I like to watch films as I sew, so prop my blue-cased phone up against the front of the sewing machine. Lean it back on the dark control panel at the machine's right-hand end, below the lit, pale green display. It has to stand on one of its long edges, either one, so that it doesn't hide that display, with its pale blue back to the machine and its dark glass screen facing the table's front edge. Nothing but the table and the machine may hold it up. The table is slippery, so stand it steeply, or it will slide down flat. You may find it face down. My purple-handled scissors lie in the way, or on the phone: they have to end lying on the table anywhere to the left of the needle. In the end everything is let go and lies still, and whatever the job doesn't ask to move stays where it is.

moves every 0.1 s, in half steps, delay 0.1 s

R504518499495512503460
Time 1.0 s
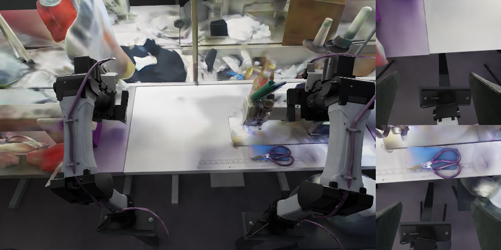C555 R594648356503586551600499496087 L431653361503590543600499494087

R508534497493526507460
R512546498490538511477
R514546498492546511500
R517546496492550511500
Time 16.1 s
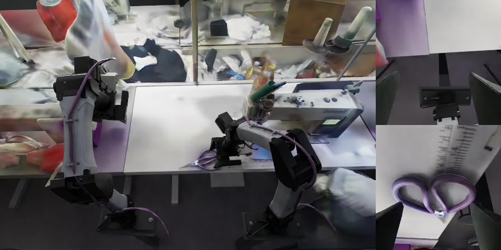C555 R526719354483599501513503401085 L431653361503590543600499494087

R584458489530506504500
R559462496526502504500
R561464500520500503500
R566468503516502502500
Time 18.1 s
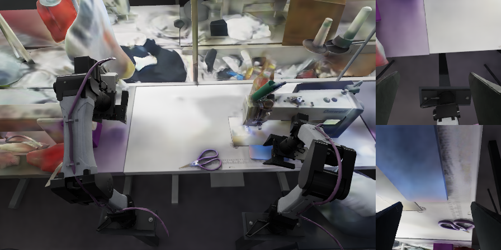C555 R583716356482598511480507402086 L431653361503590543600499494087

R526470528506502501500
R528472528506502501500
R527472526508502501500
R525472526508502501500
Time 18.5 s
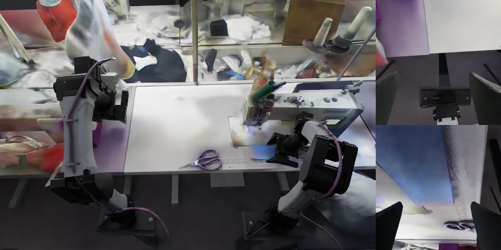C555 R588716358482598509476505403086 L431653361503590543600499494087

R523470525508502501500
R521470525508500501500
R521470525508500499500
R517472523510500499500
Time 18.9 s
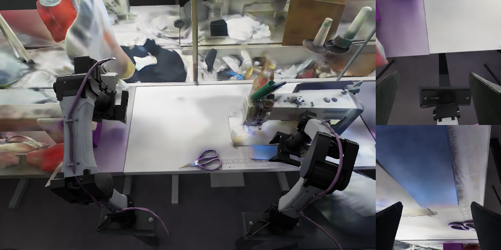C555 R590716359481598508474503403086 L431653361503590543600499494087

R511472520510498499500
R510472517510498499500
R507470519510498499500
R507470519510498499500
R507470519510498499500
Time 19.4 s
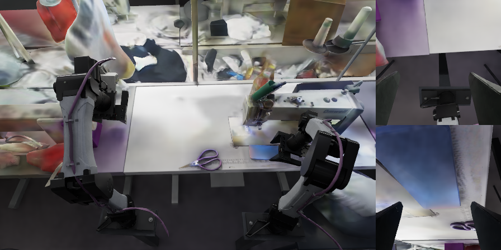C555 R591716360481598508473503404086 L431653361503590543600499494087

R506476515510498499500
R501484508506498499500
R499486504
R499488504
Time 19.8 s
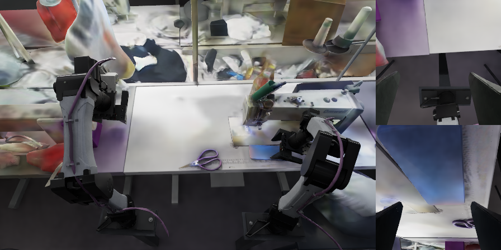C555 R592714361481598510474505404086 L431653361503590543600499494087

R500490502
R500492502
R500494502
hold
